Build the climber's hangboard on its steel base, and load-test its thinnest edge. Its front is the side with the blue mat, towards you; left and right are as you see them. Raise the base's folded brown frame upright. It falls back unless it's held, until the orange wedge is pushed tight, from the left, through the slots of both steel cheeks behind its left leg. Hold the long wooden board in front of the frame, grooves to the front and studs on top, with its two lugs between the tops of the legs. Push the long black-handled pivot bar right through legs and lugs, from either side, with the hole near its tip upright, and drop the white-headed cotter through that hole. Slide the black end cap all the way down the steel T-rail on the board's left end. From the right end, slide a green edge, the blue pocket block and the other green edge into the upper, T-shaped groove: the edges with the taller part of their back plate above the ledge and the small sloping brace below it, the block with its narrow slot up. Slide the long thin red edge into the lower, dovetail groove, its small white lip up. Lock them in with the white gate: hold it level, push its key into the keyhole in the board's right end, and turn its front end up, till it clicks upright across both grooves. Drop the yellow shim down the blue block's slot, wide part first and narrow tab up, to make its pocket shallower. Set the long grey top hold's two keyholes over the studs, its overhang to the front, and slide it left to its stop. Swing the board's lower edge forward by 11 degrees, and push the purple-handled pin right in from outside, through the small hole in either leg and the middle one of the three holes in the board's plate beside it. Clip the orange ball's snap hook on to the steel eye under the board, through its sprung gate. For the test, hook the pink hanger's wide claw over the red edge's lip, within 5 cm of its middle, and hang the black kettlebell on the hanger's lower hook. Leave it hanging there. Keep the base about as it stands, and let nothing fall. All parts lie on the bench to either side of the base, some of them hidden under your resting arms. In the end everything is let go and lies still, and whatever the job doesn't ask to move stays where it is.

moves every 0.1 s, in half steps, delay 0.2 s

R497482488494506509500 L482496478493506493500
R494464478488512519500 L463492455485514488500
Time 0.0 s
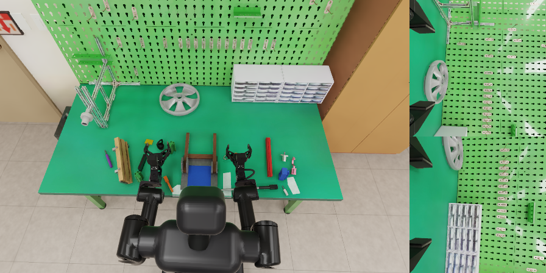C558 R542818444498501600600496502108e551808301 L428807438494489599600497506108e423808294

R490456476491512520500e501504478 L452488449487512490500e420482446
R494456471486512520500e508502483 L452490449480512494500e404472451
R492454465478512521500 L458494446470516497500
R492446465474510523500 L456486447469516503500
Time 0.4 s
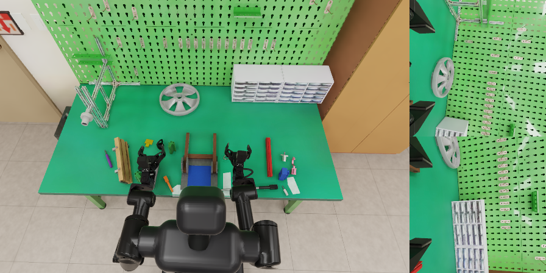C558 R541813440506509599599508493108e549809298 L421806431501499600599488499108e414806287

R498448466473510521500e504496521 L457486453468514505500
R509450469472508515500e515494540 L460486459468510508500
R512452469471504513500 L461486463469508510500
R521456466469502510500 L463486466468506513500
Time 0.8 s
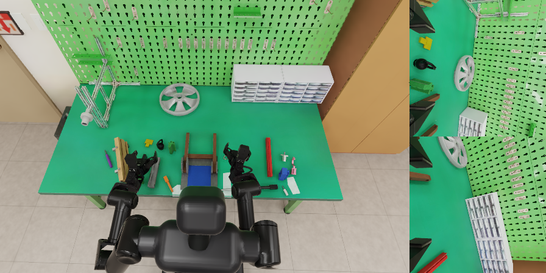C558 R540806432510532594596521483108e548808299 L414806421512524596599487491108e399799282

R526460463469500507500 L462484469469502514500
R535464462469498503500 L464478473469502514500
R540472462468496501500 L464480473469502514500
R548476459467494499500 L462478476469498514500
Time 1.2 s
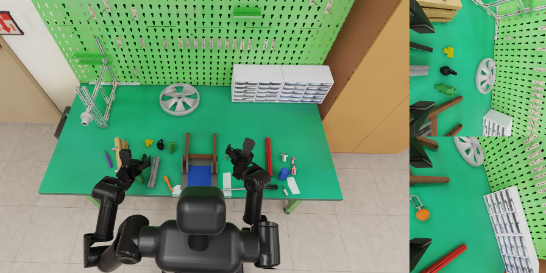C558 R541801423506556583595522478108e552805310 L408806412514549586599491489108e389794287

R549480454464492499500e808388520 L464480475468498513500
R568504435455488488500e830334502 L467478480473498510500e466456568
R585518420450488479500e760322495 L466478483474494507500e442432543
R587520435460494480500e667356489 L469494484477494509500
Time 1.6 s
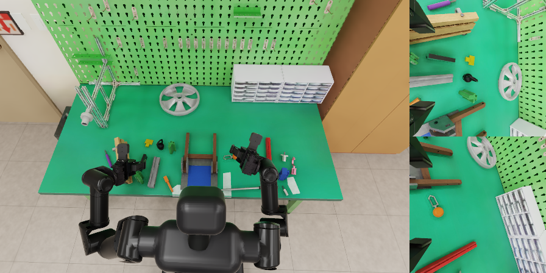C558 R544794416497569572595524481108e575796319 L403804405509570571599498490108e385789301

R586506452472496482500 L474498485478496506500
R562500455475490490500 L476498477475496506500
R555498464481490493500e550428486 L470500478476496507500e432392492
R561500470484492493500e548426480 L472500477478496506500e441390492
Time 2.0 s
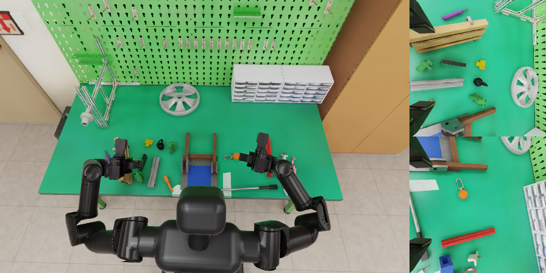C558 R557797403499586551598510485108e607772317 L398802401504581559600500493108e375776306

R568506465483490492500 L471502471475496506500
R569506467483492492500 L472502473474496504500
R547504478490496495500 L479498485485496502500
R540506485492496495500e521450485 L481496488489496502500
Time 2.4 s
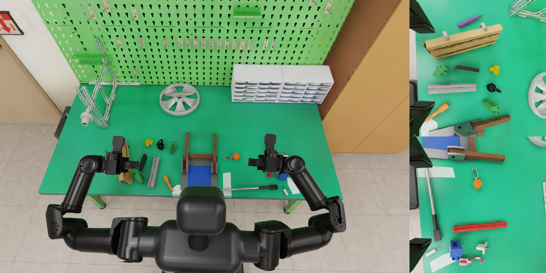C558 R568798396499592540600505492108e615760314 L394802396501589545600501495108e365758305

R534508484492494498500e522446486 L486498485488496500500e489454502
R543502485492496495500 L484496489489496502500e490454504
R531500490496496498500 L485496491491498501500
R523502491496498498500 L489498493493498500500
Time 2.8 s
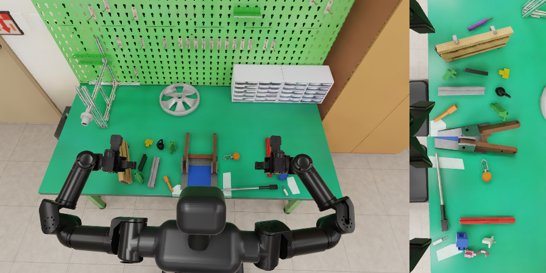C558 R576800392500594534600502496108e619752311 L391801393500593536600501497108e363749306

R521502492 L491498496494498499500
R517504494497498499500e507478496 L492498495
R516504495497498499500e505476497 L493498497496498500500e499486503
R518500496496498498500 L494498494
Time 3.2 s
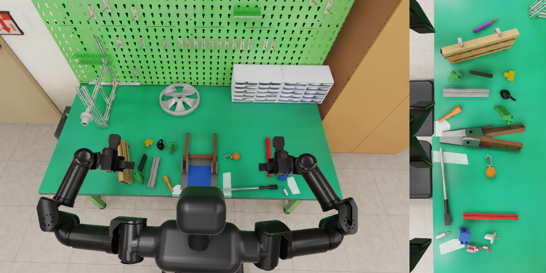C558 R580800390500595531600501498108e620750309 L389801391501595532600500498108e362746307

R516500495 L492496495496498500500
R511500498 L494496499
R506500499
hold
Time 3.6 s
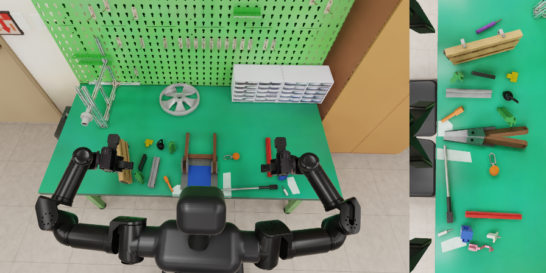C558 R583801389500596529600501499108e621747309 L388801390500596529600500500108e362744308

hold
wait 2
L512510488498516504500
L521520477498532508500
L529524475498540508500
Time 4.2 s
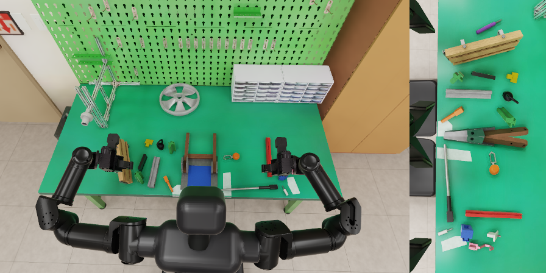C558 R583801389500596529600500499108e621747308 L388801390500596528600501498108e363745308

L528522473498540508500
L530524472499538506500e500502500
L530524472499538506500e493478493
L524520471497540511500
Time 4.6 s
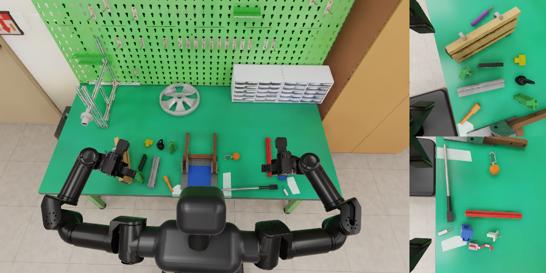C558 R583801389500596529600500499108e621747308 L393806385502596526595506471108e364749310

L526520470497540511500
L526518470499540510500
L524518466499540510500
L525520464496540509500
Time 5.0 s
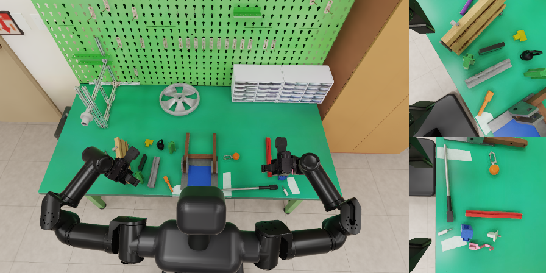C558 R583801389500596529600500499108e621747308 L399811379503597525581512443108e362745308

L525518464496540509500e492462486
L524518462496540509500e493460485
L519514462497540511500
L521514461496540509500
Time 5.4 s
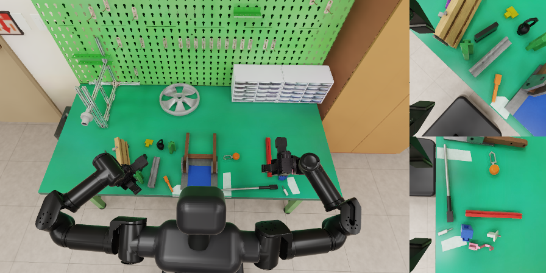C558 R583801389500596529600500499108e621747308 L403814374504597522564515425108e361741305

L520514460495540510500
L518514456495540510467
L521512454495540508467
L516512457495540510462
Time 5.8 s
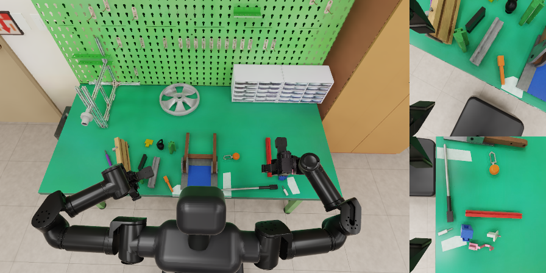C558 R583801389500596529600500499108e621747308 L407816368502598521539518410105e360736302

L515512460495538510480
L521516461494538509477
L516516469494538509484
L521520477494540509484
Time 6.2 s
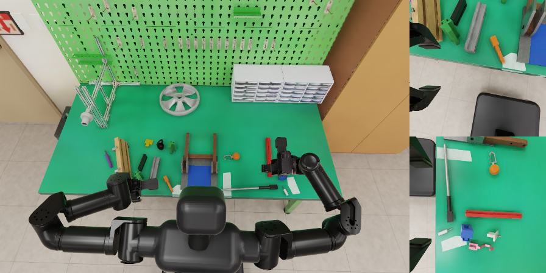C558 R583801389500596529600500499108e621747308 L410818362501598519511519402063e360731300

L520522487495540510491
L530530503494538509495
L531534516494536509500
L534540533494534506500
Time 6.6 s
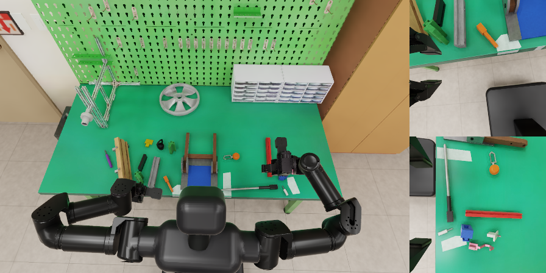C558 R583801389500596529600500499108e621747308 L415821361498599517478516404044e361737301

L535540546496532505500
L525530541498522504500
L526524545499522503500
L527528556499528506500
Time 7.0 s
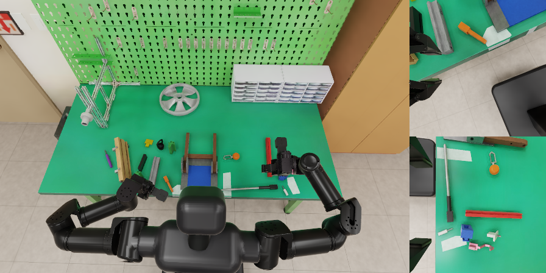C558 R583801389500596529600500499108e621747308 L421828367497599514458511410044e363755302

L524524546499522506500
L525522548499522506500
L529526555500528507500
L525522548500524504500
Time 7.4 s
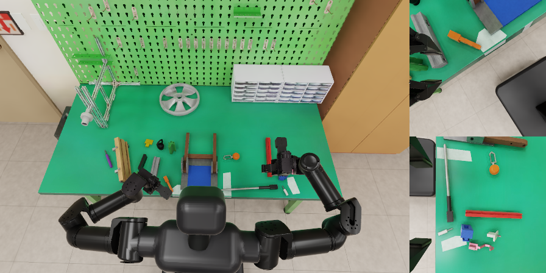C558 R583801389500596529600500499108e621747308 L426833375496599513442508419044e369766307

L522522547499524506500
L521524550500524507500
L524522546499522506500
L512512528499512503500
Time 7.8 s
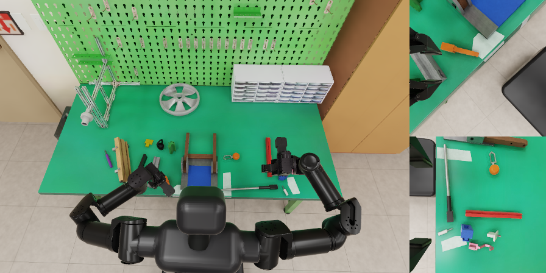C558 R583801389500596529600500499108e621747308 L431838385494599513428505431044e375772315

L509508523501510502500
L510510524500512504500
L512512523499512503500
L510508520499510503500e510494524
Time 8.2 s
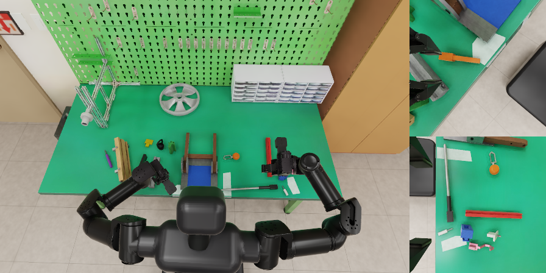C558 R583801389500596529600500499108e621747308 L434842391493599513420503440044e380774321

L505506516499508503500e507492519
L507504515501508502500
L506506513501506502500
L506508513499506503500
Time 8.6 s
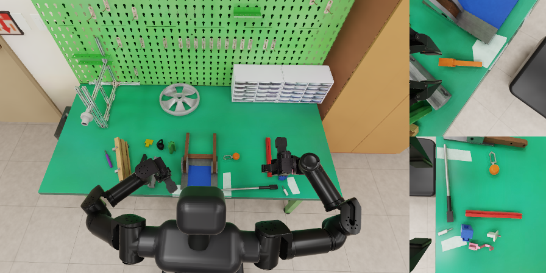C558 R583801389500596529600500499108e621747308 L436843394493599513417501445044e382774325

L507506512499506503500
L502502508
hold
hold
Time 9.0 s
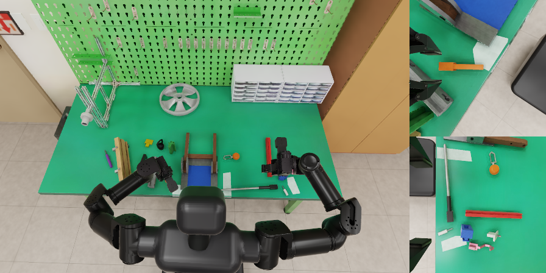C558 R583801389500596529600500499108e621747308 L437845396492599513415500448044e384775327

hold
L497528507500502500500
L496556512501504497500
L495562508
L493552504
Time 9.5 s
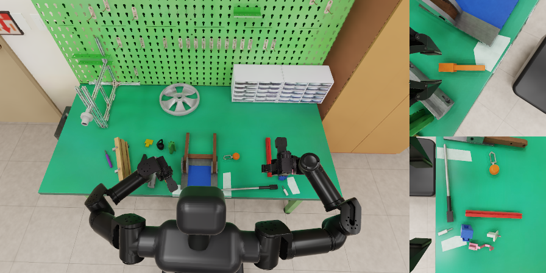C558 R583801389500596529600500499108e621747308 L437849398494599515414502449044e385776328

L498544504
L499540503
L500524500498500501464
L501508497498500501464
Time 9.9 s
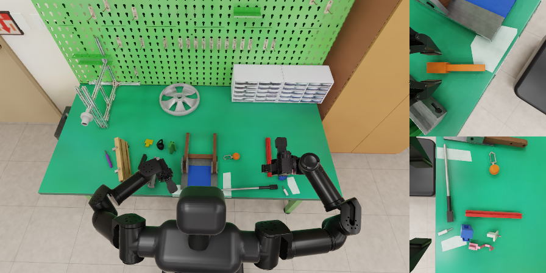C558 R583801389500596529600500499108e621747308 L436858400494599514414502449044e387778328

L499500498500500500475
L499500498500500500490
L500500500500500500490
L499500498500500500490
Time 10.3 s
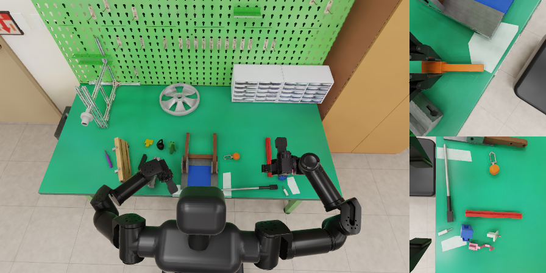C558 R583801389500596529600500499108e621747308 L436860400493599514414501450020e388778329

L499482498
L499462498
L501438502
L502424503
L500450504
L499482506
